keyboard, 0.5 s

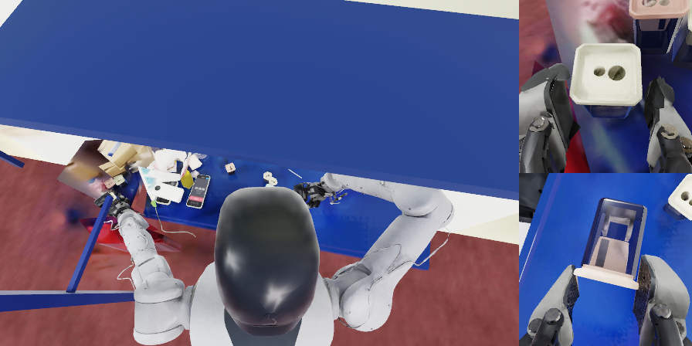R 172 1071 343, -57 80 -20, -22 8 97, 45. L -714 1212 401, -69 36 63, 68 3 73, 54. Camera 1217, -1 91 41, 100 1 0

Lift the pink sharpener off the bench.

R> a50 r16 w8 e7 l3 x7 L> d18 r4 s13 i1 j1 z2
